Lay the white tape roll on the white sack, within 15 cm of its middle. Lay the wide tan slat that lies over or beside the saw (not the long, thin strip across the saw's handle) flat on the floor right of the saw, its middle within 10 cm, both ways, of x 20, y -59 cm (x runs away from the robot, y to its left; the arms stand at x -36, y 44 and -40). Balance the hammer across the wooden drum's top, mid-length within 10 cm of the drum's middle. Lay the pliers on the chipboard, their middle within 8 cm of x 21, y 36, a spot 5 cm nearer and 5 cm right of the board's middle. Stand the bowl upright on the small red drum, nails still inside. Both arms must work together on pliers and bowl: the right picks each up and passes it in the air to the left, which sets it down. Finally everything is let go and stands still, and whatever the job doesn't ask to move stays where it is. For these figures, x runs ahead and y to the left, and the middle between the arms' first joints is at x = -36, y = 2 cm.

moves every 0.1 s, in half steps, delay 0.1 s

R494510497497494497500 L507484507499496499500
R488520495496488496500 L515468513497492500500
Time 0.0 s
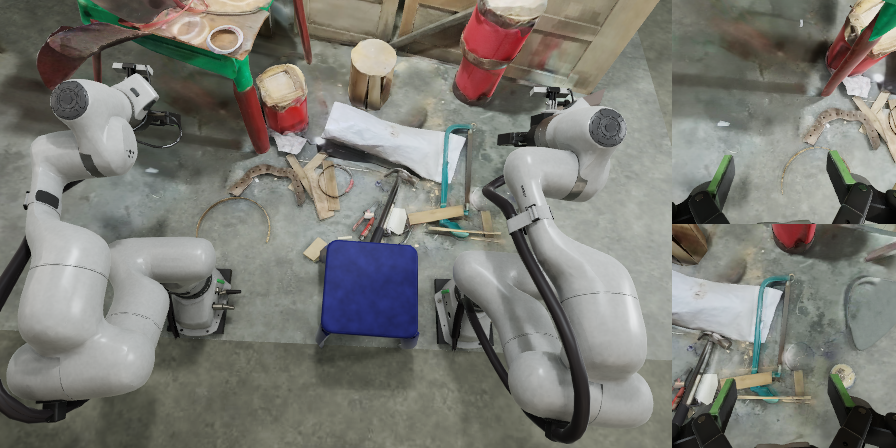C570 R620720390501588547600499499091e603676241 L386718401503587549600499496091e395674251

R480534493492480490500 L527444524496484499491
R475544491489474488500 L538424532493480499491
R477544490488472486500 L543420536491478498493
R475546488489472485495 L544416540490478496493
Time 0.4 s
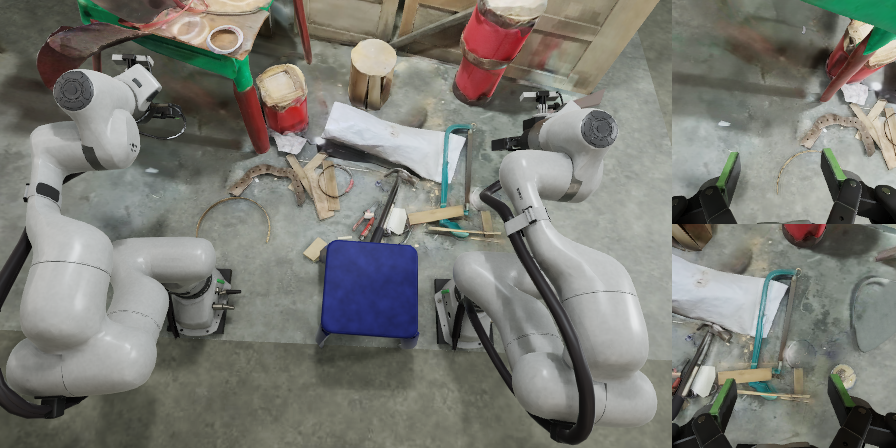C570 R616725389500590544600496509091e605675241 L390710404499587549600499503082e396671254

R475548488488470484495 L542414543488476495493
R475550488488468484495 L540412545488474495494
R483536492489476488500 L532432537490480496500
R484536494489476488500 L534432537490480496493
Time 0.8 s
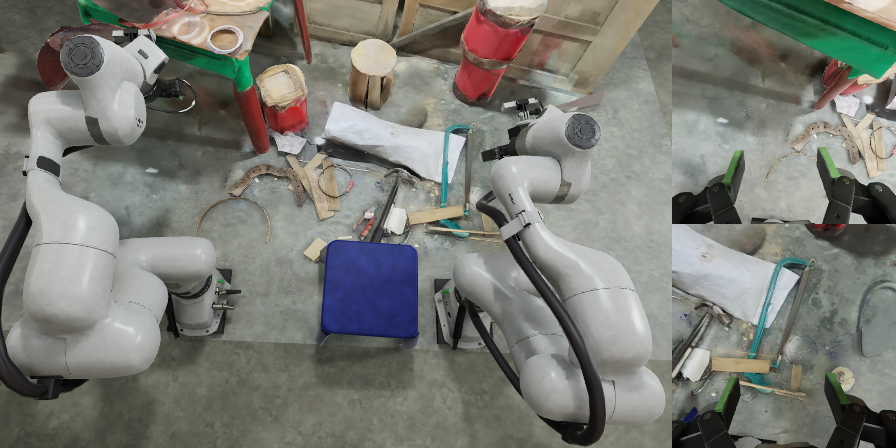C570 R612732387499592539597491523086e608675241 L395698409495589546599499513075e399665261

R483538492489474485500 L537430536490480496493
R478546491488470484500 L543418539490476496493
R484536494491476486500 L534432531491482495500
R484538494491476486495 L537434539491478495491
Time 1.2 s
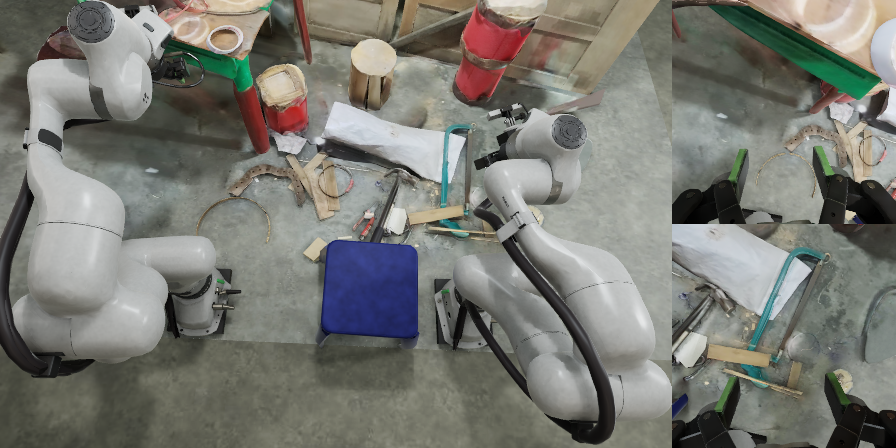C570 R609738386500594535593488534086e610674243 L400689413492590543598499522067e402660268

R483540495489474485495 L543434545490476493491
R478546494488470484500 L551428551488472495493
R483536498491476486500 L542442543490478496500
R482538499491476486500 L547450553490476496490
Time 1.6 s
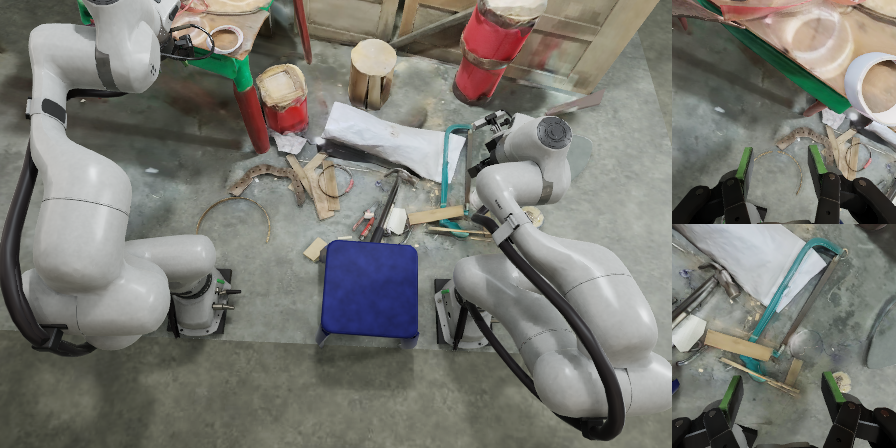C570 R605744384501596530588485546081e613672245 L406681418489591539595498532058e404655277

R482540499491472486500 L550456558490470496490
R477546498491470483500 L556454567489466498492
R471554496489464482500 L560460576489464498491
R467562497488462481500 L562468583489462498491
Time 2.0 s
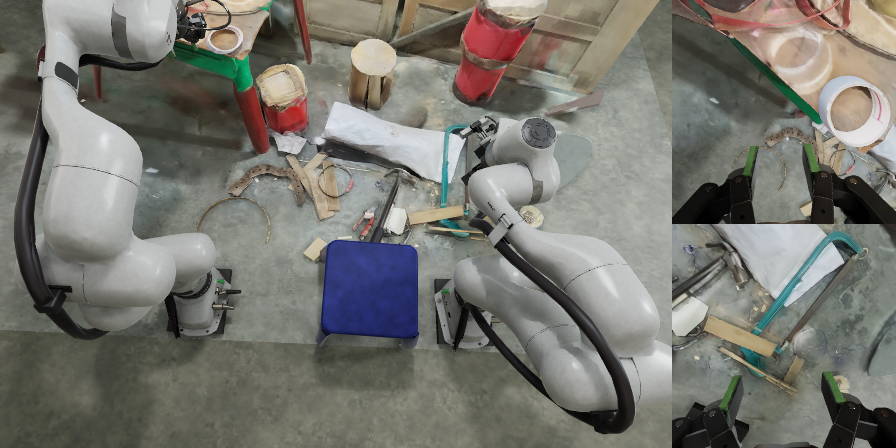C570 R602751382503597525580483558081e615669248 L414677425486593533589498545046e406651290

R472552499489466485500 L547476573489468498493
R470558497488464484494e516458557 L538480562491474498500
R467564497486460482494 L531482552491478498500
R462572495485456478493 L519480536496484499500
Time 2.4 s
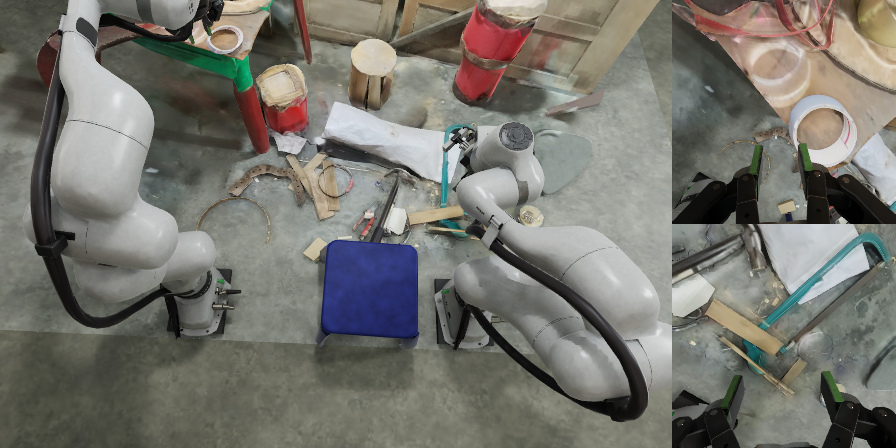C570 R598758380506598520569482570077e617665254 L420676433483595527583499556039e406649303

R457578494482452478500 L512480522497488500500
R457580494482452478495 L503480511499492501500
R456582495482452478500 L500482506
R456582495482452478495 L499484501
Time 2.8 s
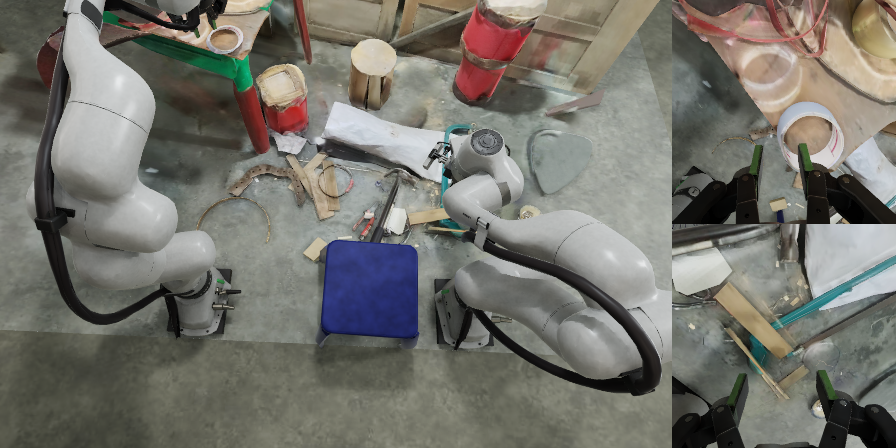C570 R591769377512598513550482585071e618658264 L422676437483595525581499559039e405648310

R456582495480450477500 L499486501
R456582495480450477500 L501490501
R453582498479450478500 L500494503
R452576502481454480500
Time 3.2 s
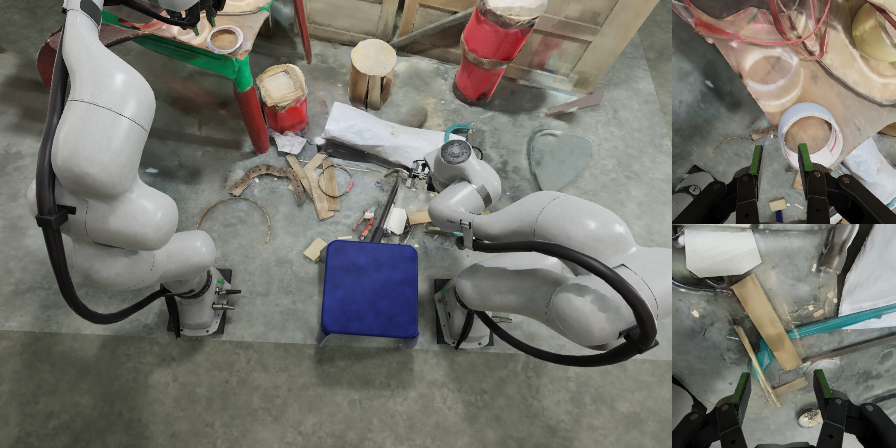C570 R585782373522597508524487596067e613651280 L422674437481595525580500561039e405648311

R455570505481458483500
R461558508484464485500
R467550510487470488494
R469540513490474491494
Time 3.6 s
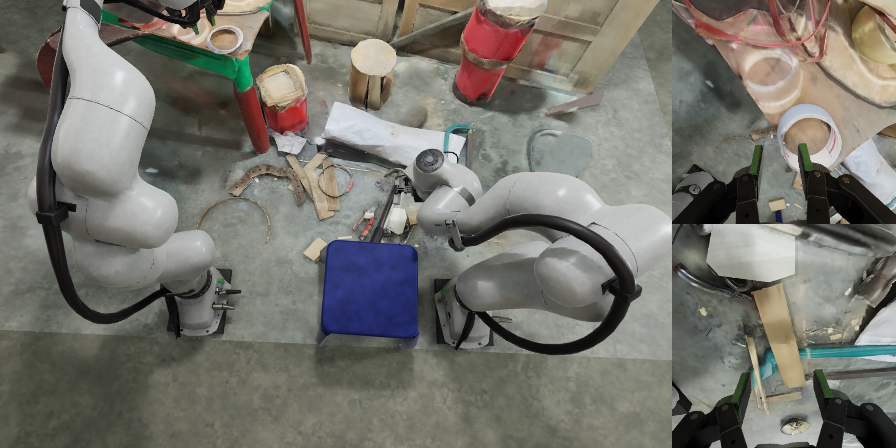C570 R580792372529596505505494600065e606648294 L422674437481595524579500561039e405648311

R472532513491478492495
R475526513493482493500
R478522512494484495500
R481516512497486497500
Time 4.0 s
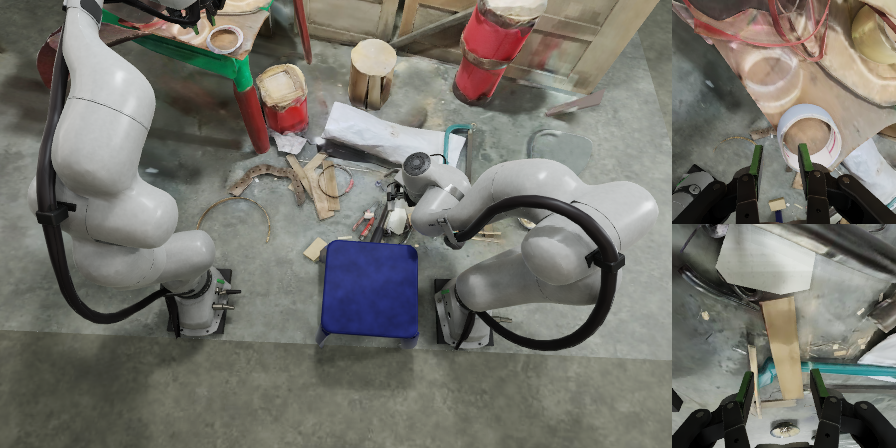C570 R578796371532595503497498600060e602648302 L422674437481595524579500561039e405648311

R482516511497488497500
R483516509497488497500
R483516509497486497500
R483512509497488497500
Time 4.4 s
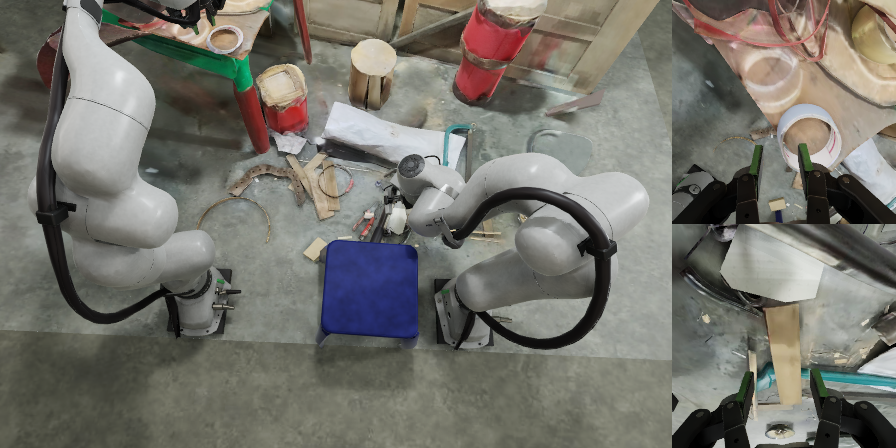C570 R577798371533594503492500600060e600648306 L422674437481595524579500561039e405648311

R486508512499492499500
R488504513500494500500
R491502513
R491500513
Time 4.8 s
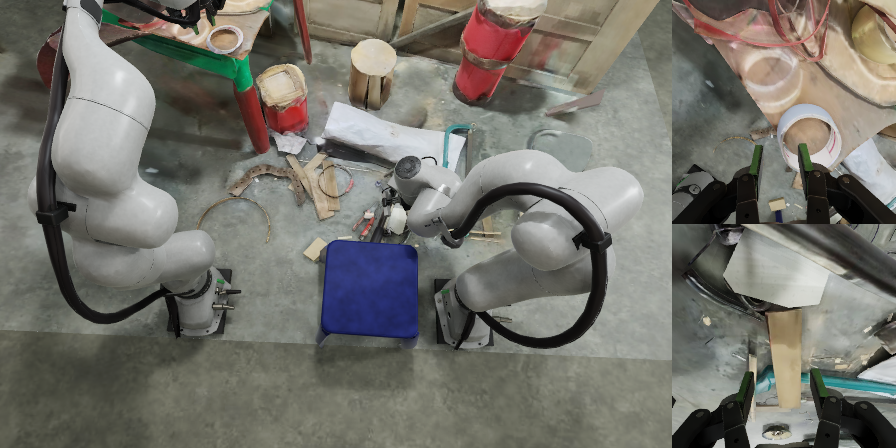C570 R576799371534594503490501600060e599648308 L422674437481595524579500561039e405648311

R491500513
R493500510
R495500506
hold
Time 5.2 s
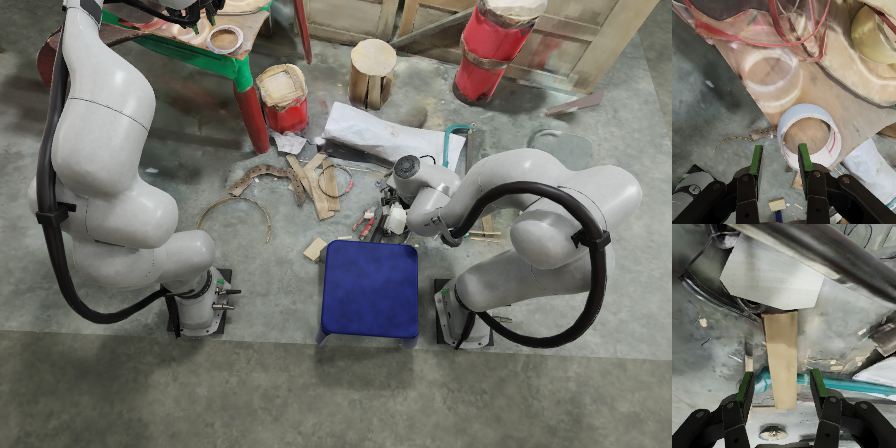C570 R575799372534594504489500599060e599648309 L422674437481595525579500561039e405648311

hold
hold
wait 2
R499518499499500504500 L501506499500496500500
R496536499499500510500 L501510496500490500500
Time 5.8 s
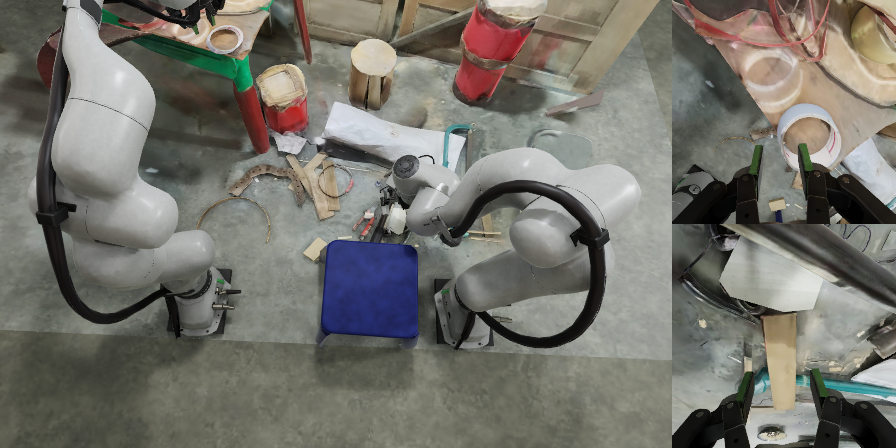C570 R574799373533594504488500599060e598648310 L422674437481595525579500561039e405648311

R497548497498500509500 L503518494500480500500
R505556494497502506500 L504524493500470500500
R507554493497504503500 L505534494500470500500
R505548494499506501500 L503542497500472500500
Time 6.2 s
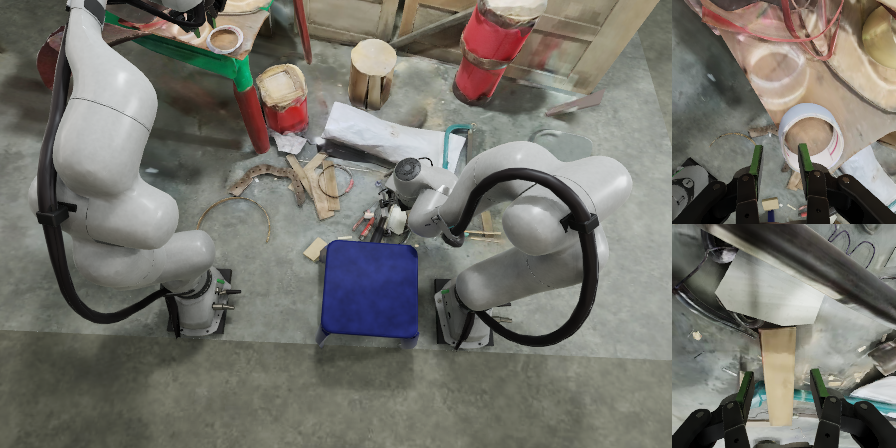C570 R573806372530595504485501599060e596649316 L423676436479595522572499569039e406648311

R506542497500508500500 L501550501500480500500
R504538501501508501500 L499556504500488500500
R504534504501508501500 L498554509503494500500
R504532504501508501500 L499552510
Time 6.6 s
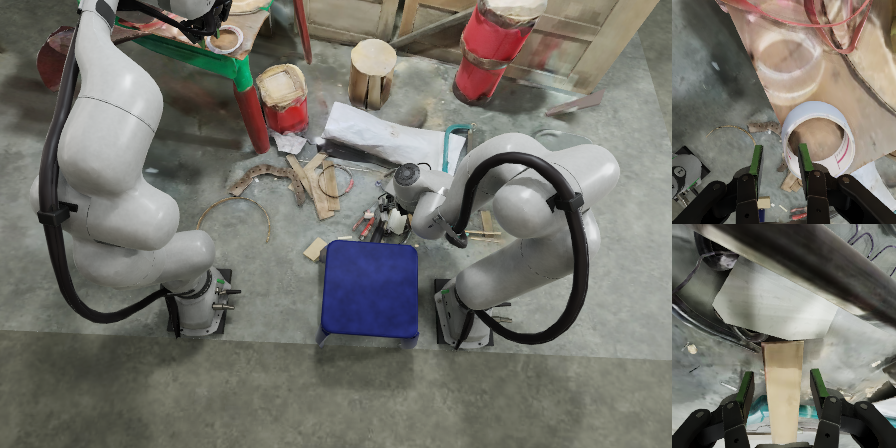C570 R574811372529595503485501599060e594651323 L423683435477596518566501575039e406648311

R504528504501508501500 L500544508
R502526504503508500500 L500538506
R502518504503506500500 L502524504506498500500
R503512503503506500500 L502512504506498497500
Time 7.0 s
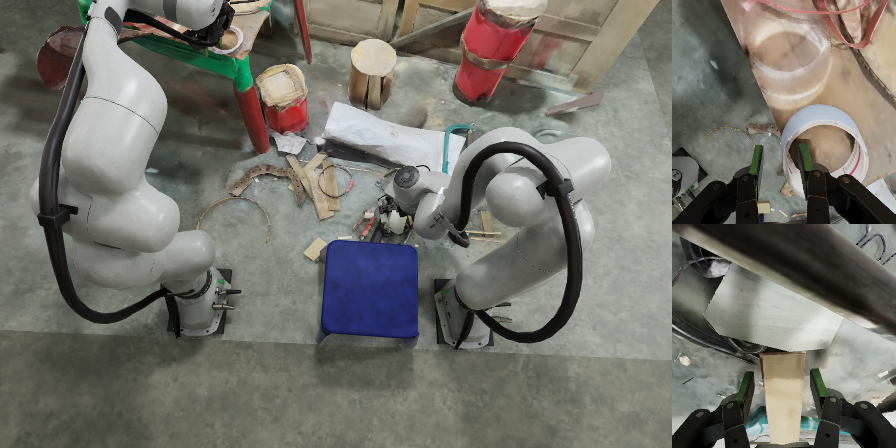C570 R574815372529596503486501599060e593652327 L423690435476595518566502575039e406648310

R504506504501506501500 L503504506506498497500
R504502504501506501500 L503502508506500497500
R504502504503506500500 L503502508506500497500
R504502504503506500500 L503502508506500497500
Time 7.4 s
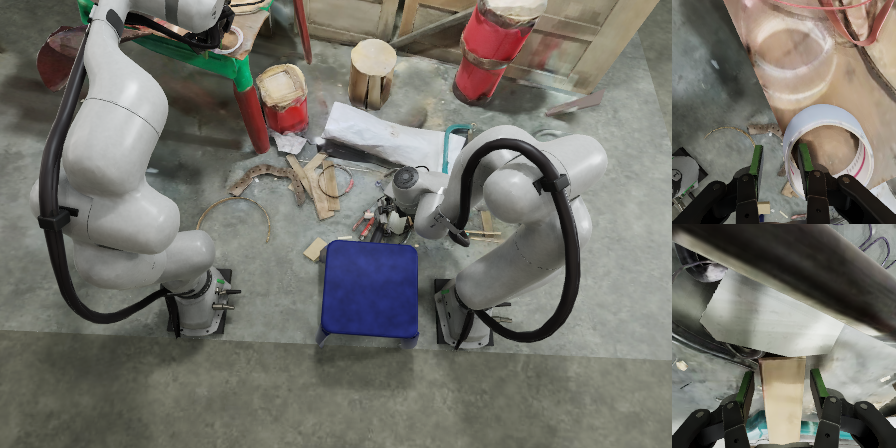C570 R573816372529596503486501599060e592653329 L423690435476595518566502575039e406648309

R504502501 L503502506
L503502503
R500500500500502500460 L503502500501498499461
R499500499500502500460 L503502500501500499461
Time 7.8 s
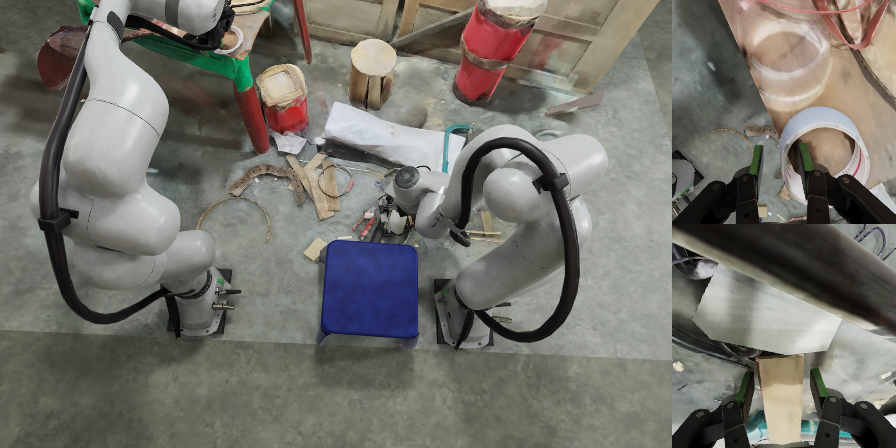C570 R574816372529596503488500599058e592653329 L423690436477595520566500575036e407648309

R499500499500500500460 L503500500501500499464
R499500499500500500460 L501500501500500500473
R499500499500500500460 L500500500500500500482
R499500499500500500460 L500500500500500500492
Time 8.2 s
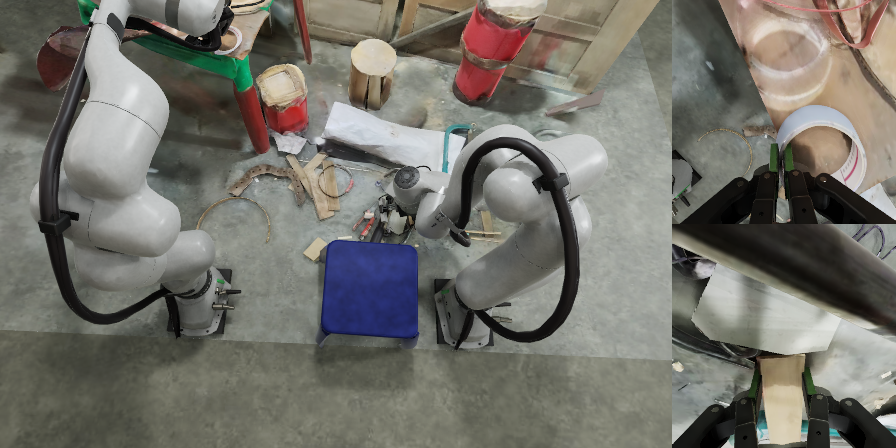C570 R574816372529596503489500599043e592653329 L423690436477595521566499576007e407648308

R499500499500500500460 L500500500500500500494
L500500500500500500494
L500500500500500500494
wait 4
R499480499 L507494493
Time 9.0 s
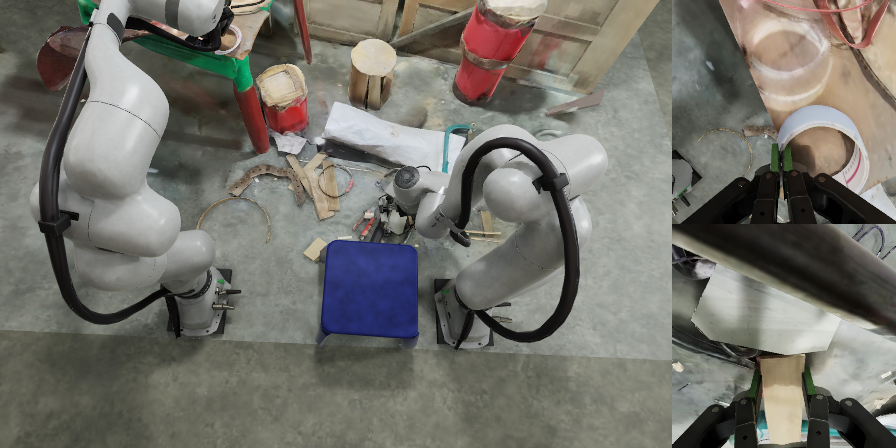C570 R574816372529596503489500599043e592653328 L423690436477595521566499576006e407648308

R499460499 L515490484
R499426499 L529472477
R506394500 L537456471
R513388495501496496490 L544438470
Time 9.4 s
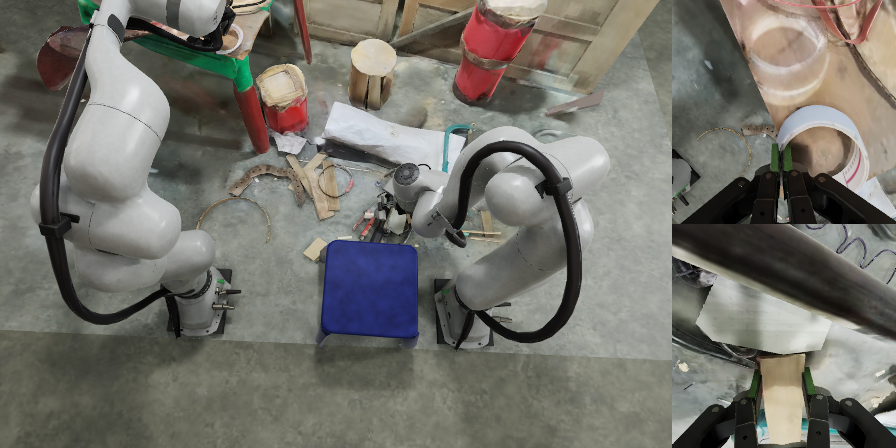C570 R572811373528596502491501600043e594651323 L426688434477595522566498575006e407649307

R519396491501494496490 L547424469
R522426485501494496490 L539436478
R523454480498494496490 L526452486493500499494
R523474480498496496490 L517468494493500499494
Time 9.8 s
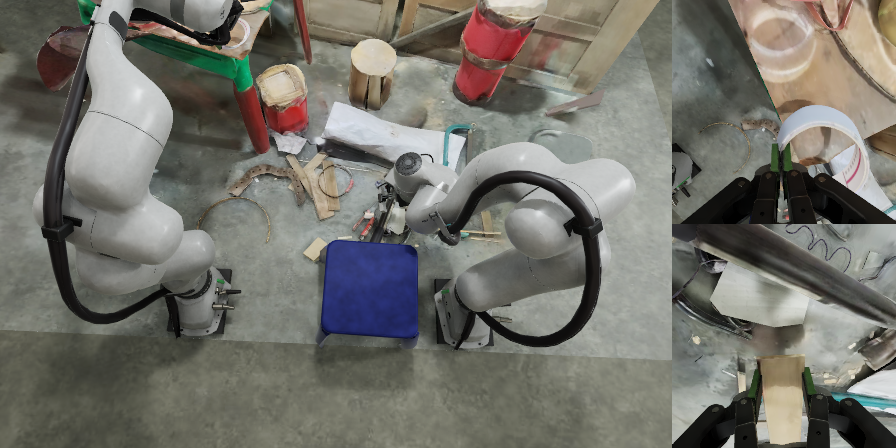C570 R571800375528596504490498599043e598648312 L431679430477594524566497575006e408649306

R520484481496496496490 L513478498493498499494
R519488482496498496490 L511486502493498499494
R518488486496498496490 L509490502493500499494
R515486489 L506492503493500499494
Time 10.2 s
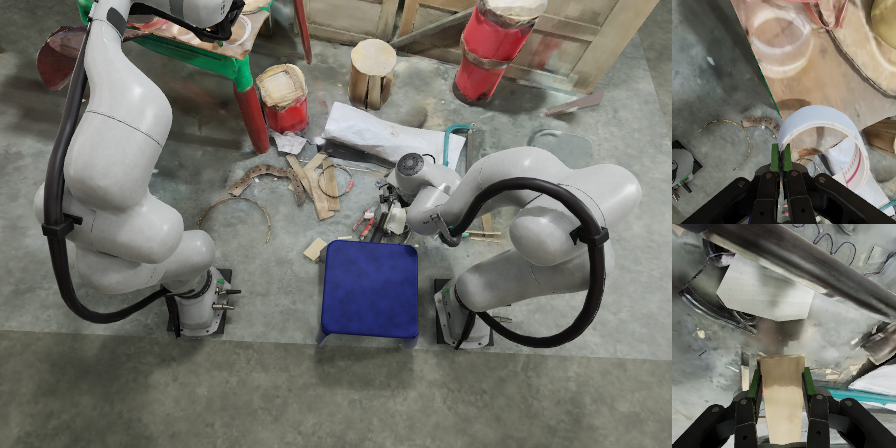C570 R573800373529596503489500599043e599648309 L432677430477595523566497575006e408649307

R511488494 L506492503494500500494
R507492498 L504492501494500500494
R506496500 L504492501494500500494
R504500501 L506494503
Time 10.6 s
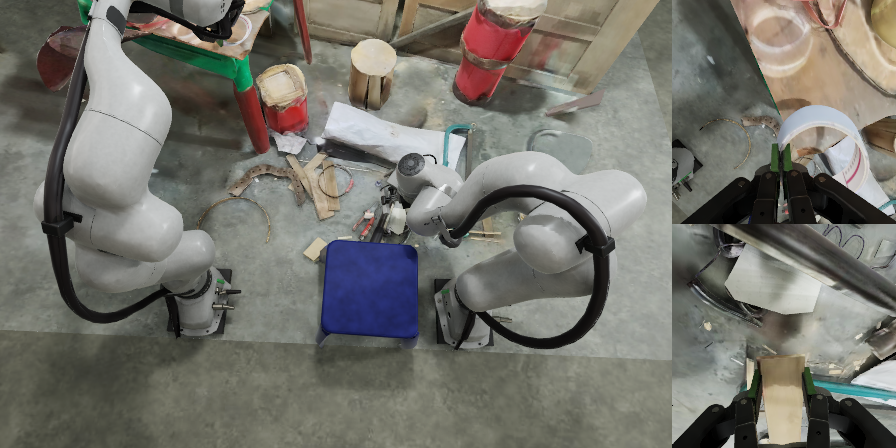C570 R574798372529596503488500599043e600648306 L432677429478595522566498575006e408649308

R503502503 L503494506
R500504503 L499496504
R499504501
R497504503
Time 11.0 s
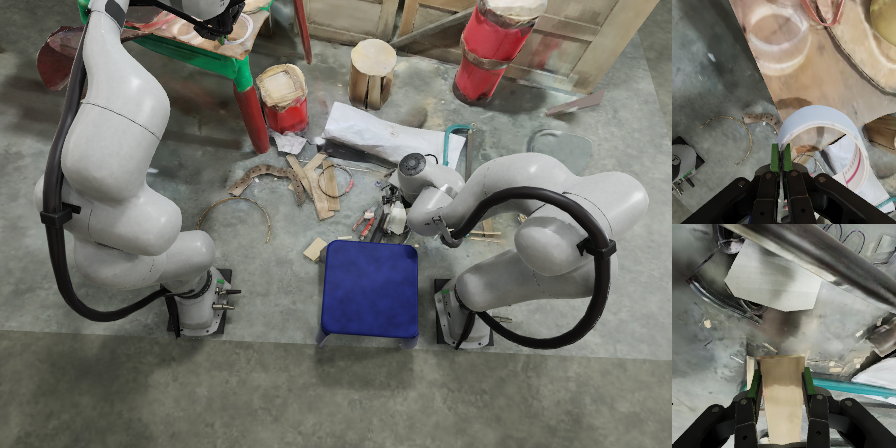C570 R574798372529595503489500599043e600648306 L433677430478595520566499575006e407648310

R497504503
R497504503
R497504503
R496504502
R496504502
R496504502
R497502503
R496502504
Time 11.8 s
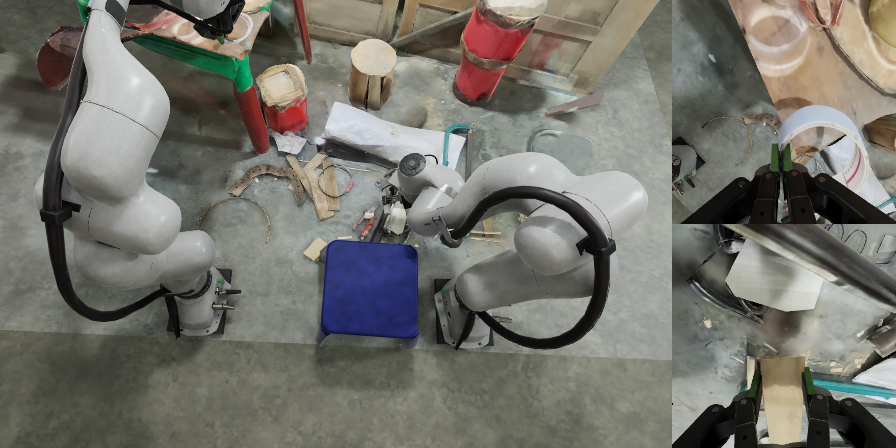C570 R574798372530595503489501599043e600648306 L433676430478595521566499575006e407648311

R496500504
R496500504
hold
L499504499
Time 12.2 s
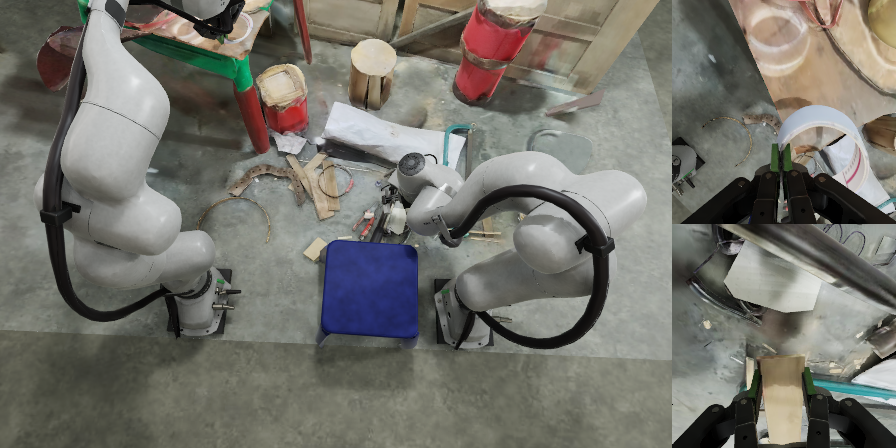C570 R574798372530595503489501599043e600648306 L433676430478595521566499575006e407648310

L499504499
L499504499
hold
hold
hold
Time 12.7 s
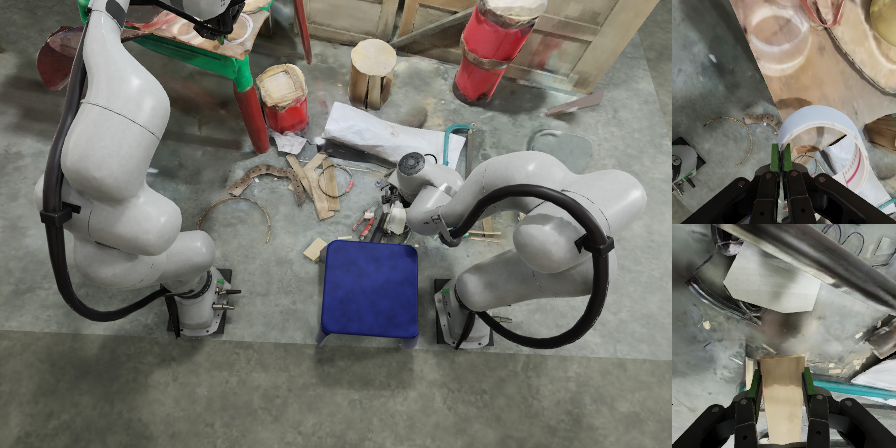C570 R574798372530595503489501599043e600648307 L433676430477595521566499575006e407648310

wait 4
R512500511501504501490 L520500499500504500494
R524500521501508501490 L539500495499508501494
R537500536501514501490 L568502491499514501494
R548500549501518501490 L590502487500518503494
R548500551501518501490 L594500488500520503494
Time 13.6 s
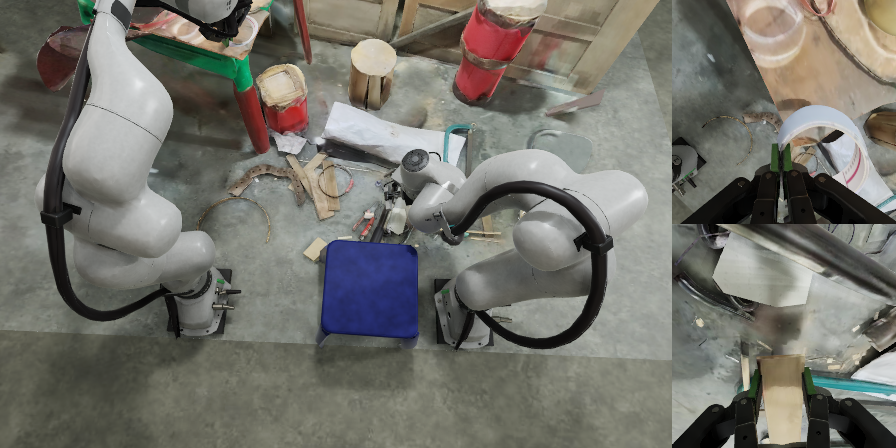C570 R577798376528596502495500600043e600648308 L439677428477595522569500572006e408649310

R549502556501518501490 L596504492500520503494
R551502557501518501490 L598510499499520501494
R554504560500518503490 L602514503499522501494
R542504546500514500490 L581510512499516499494
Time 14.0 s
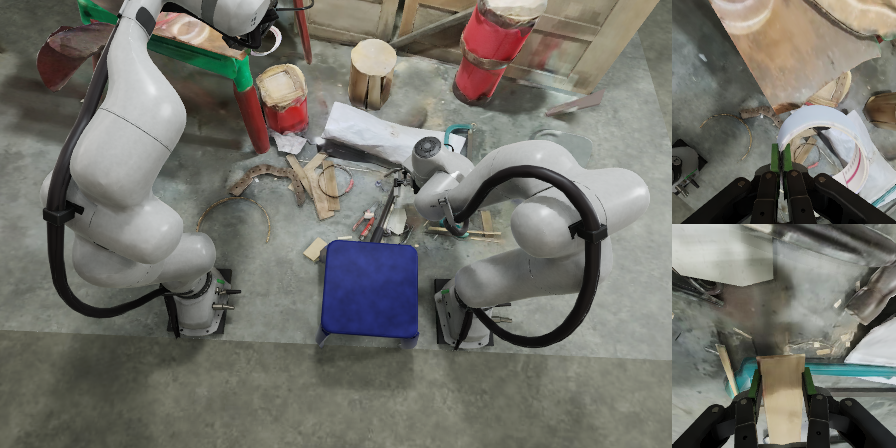C570 R585797383527596500507499600043e601648311 L452679424477594524576503565006e409649310

R543504547500514500490 L580518516499516499494
R546504550500514500490 L583528521499518499494
R552502558500518500490 L593536522500520497494
R543502547500512500490 L578528522500516497494
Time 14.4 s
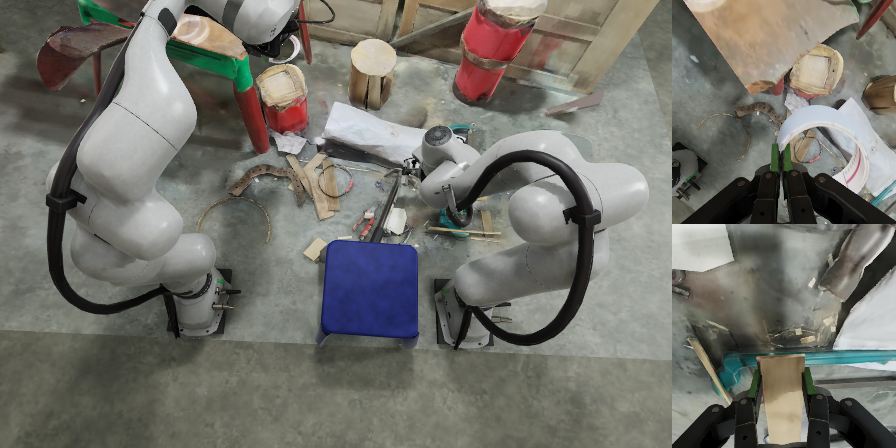C570 R590798389526597498515498599043e601649315 L460683423477594525580504559006e409649313

R545502549499514501490 L575538522500516497494
R546502550499514501490 L571548523500516497494
R552502555500518503490 L578560524500518497494
R542502543499514501490 L562552521500514497494
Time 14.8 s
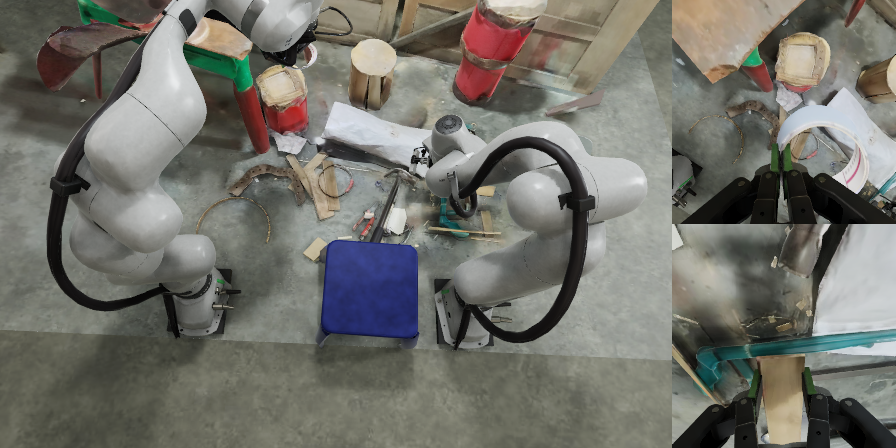C570 R598797397525597496525497597043e602650321 L471690425479594526585505552006e409649317

R540502545497514503490 L559558521500512497494
R541502548497516503490 L559564524501512499494
R548502554497520503490 L564574525501514499494
R540502542497514503490 L555560520501512499494
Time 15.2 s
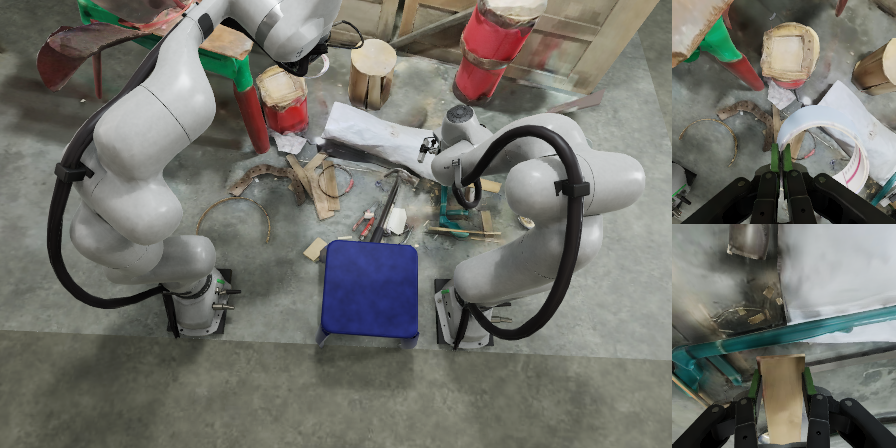C570 R603797403523597495533497594043e603651325 L476698426479594527588506547006e410649321

R545502543496516502490 L558564520499512499494
R545502546496516502490 L558566523501514499494
R551500551496520502490 L565574524501514499494
R542500540496514502490 L555560520500512497494
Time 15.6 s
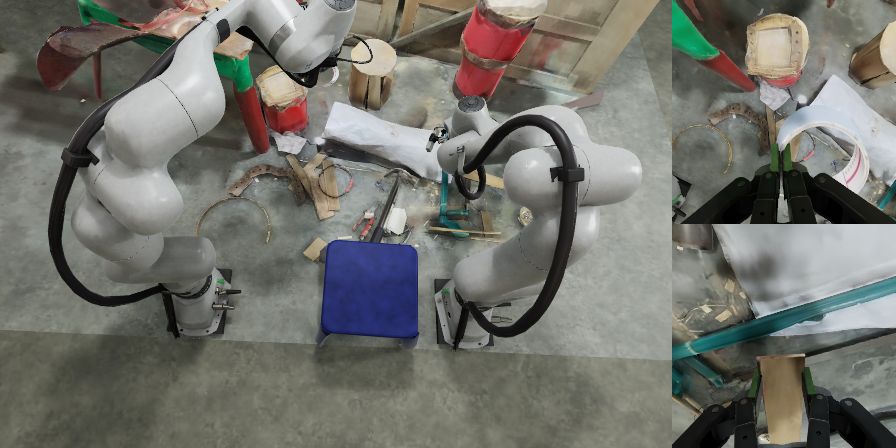C570 R611798412521598495543496590043e604653330 L483709429480594529591507541006e410651327

R544500540494514500490 L556564518500512497494
R545498543494516500490 L559566521500512497494
R551496548494520503490 L566574522500514497494
R539496538494514503490 L557560517498510496494
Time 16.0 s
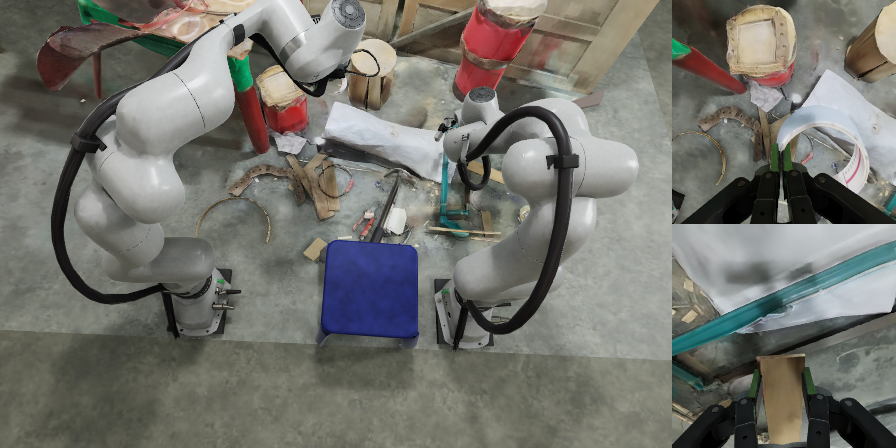C570 R617798419519598494552496586043e605655335 L489718430480593530593509536006e411652333

R542498540493516502490 L560564517498512496494
R543498542493516502490 L562568521500512497494
R549498550494520503490 L566576522500514497494
R539498541494514503490 L557562517498510496494
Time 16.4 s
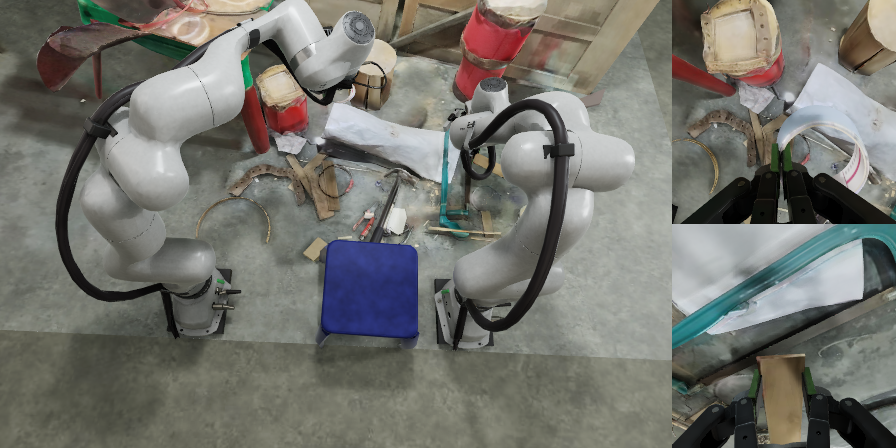C570 R624797425517598492560496580043e606657340 L495728432481593530595510530006e412655340

R540498542493516502490 L559564518498510496494
R542498543493516502490 L559566524500512497494
R548498551494520503490 L567572528500512497494
R536498541494516503490 L558558523500510494494
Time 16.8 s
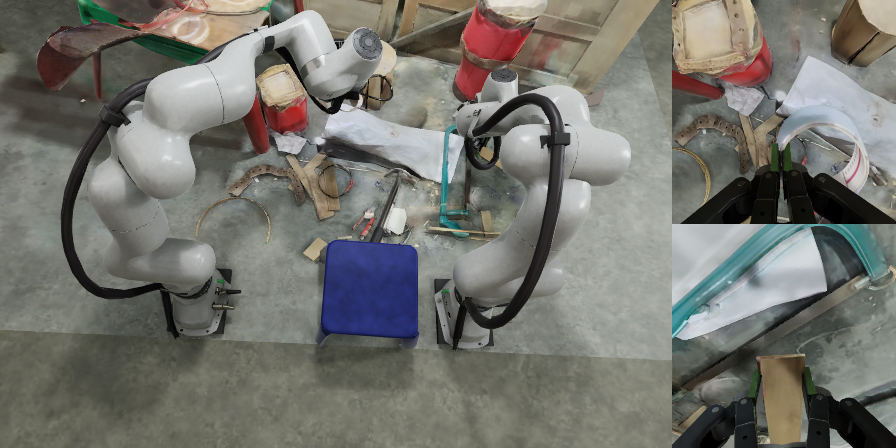C570 R630797432515598491567497574043e608660345 L501738433482593531597511524006e414658346

R540498542494516503490 L562562524498510496494
R540498545494518503490 L564564528498510496494
R547496553494520503490 L569570531498512496494
R535496542494516503490 L562558527498508496494
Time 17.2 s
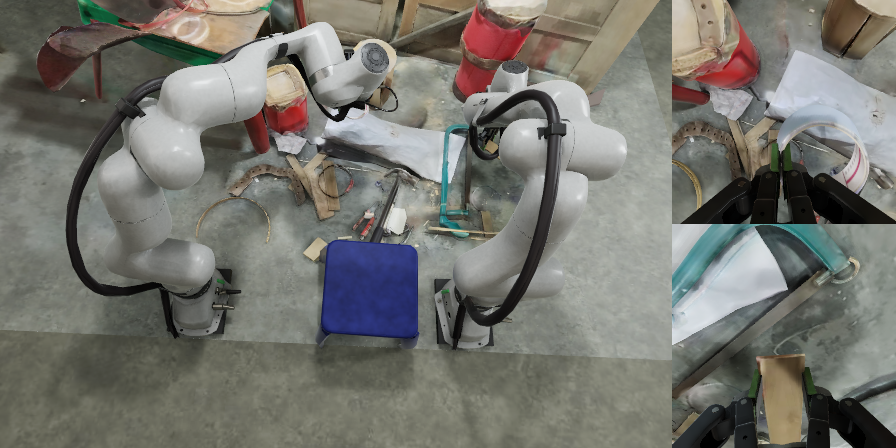C570 R637797439513599490573497568043e609663350 L507748434483593532598512518006e417662352

R536502544494516503490 L564562525498510496494
R536506546494518503490 L567566528498510496494
R542508552496520504490 L571574529498512496494
R533506541494518503490 L561560525498508496494
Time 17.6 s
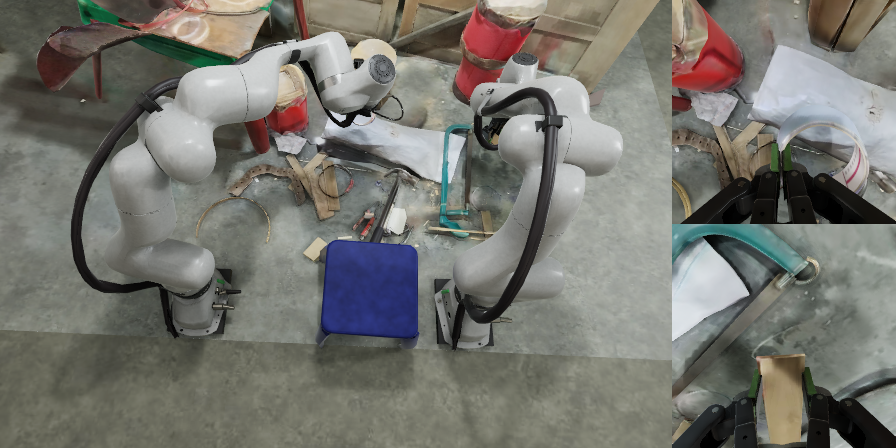C570 R644798446510599490579498561043e612668356 L513757436484593533598513512006e421668358

R526518534494514503490 L559566527498508496494
R516530528494512503490 L558572528498508496494
R513540525496512502490 L560580530500510497494
R507530519494510500490 L551566524500508497494
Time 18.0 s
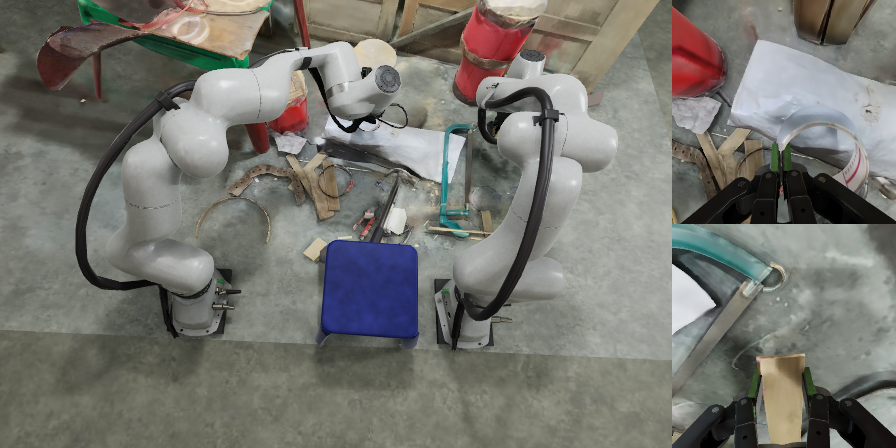C570 R648802450509599489582499557043e614673360 L518767438485593533599513508006e426673362

R504536517496508502490 L543572521498506496494
R501540514496506502490 L534578520
R499538513497506500490 L528578520
R498540511 L523574516
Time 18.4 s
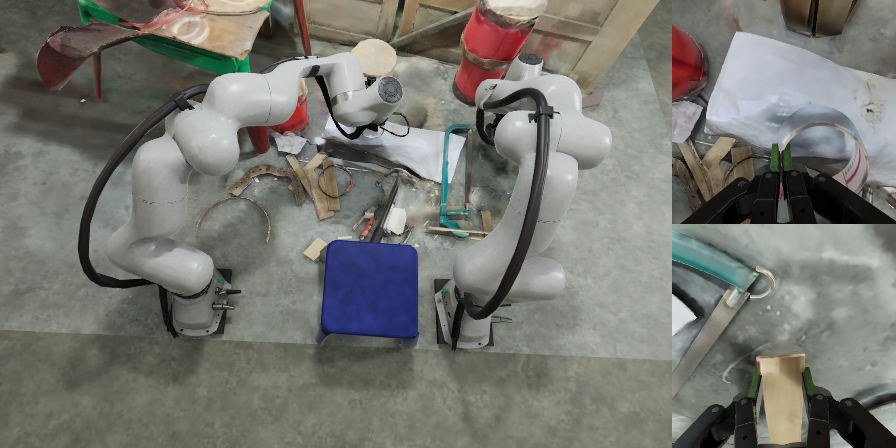C570 R649808451508599488583500555043e614677364 L521777438486593533599513505006e429678365

R496538513 L522568514
R496534513 L523556513
R495528512 L522546512
R495516512 L520530513
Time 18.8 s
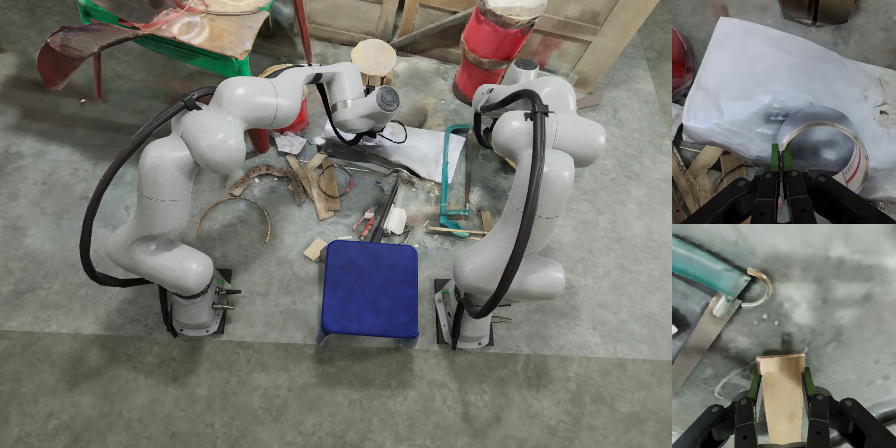C570 R650815451509599486584500555043e615680367 L521787439486594532599513504006e431682367

R495506512 L520516513
R494498513 L520508513
R493498510 L520506513
R495498509501502501518 L520506513503498497524
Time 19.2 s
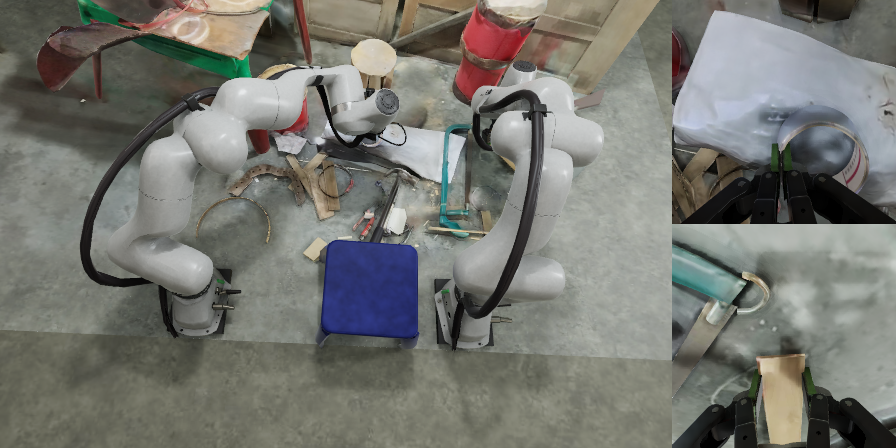C570 R650816451508599487584500554043e615681368 L522789439487594532599513504006e431684368

R495498506501502501518 L518508510503500497524
R496500502500500500518 L512508508501500499523
R497500500499500501512 L507506504501500499514
L500502503500500500505
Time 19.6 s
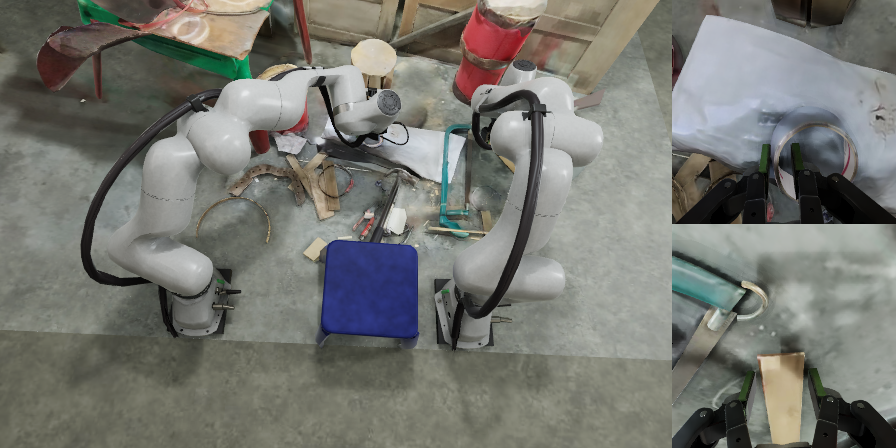C570 R649816452508599487584500554061e615682368 L524790440488593533599512505030e432685368

L499498501
L497496500
L499496499
L497498497
